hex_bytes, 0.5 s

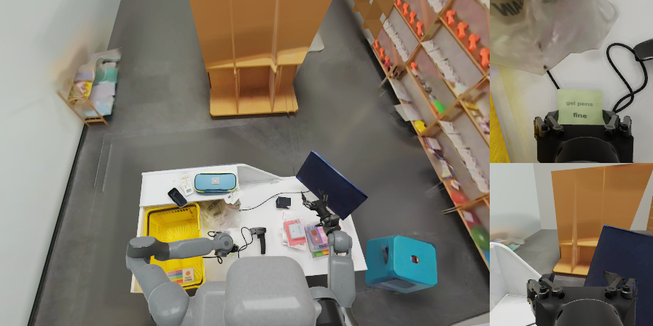R 319 1206 485, -28 29 92, 96 2 28, 89. L -117 1464 240, 0 99 13, 99 2 -15, 79. Camera 1488, -1 88 47, 100 2 0

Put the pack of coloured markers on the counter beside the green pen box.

80080080080080080000080180580F7FD806808000
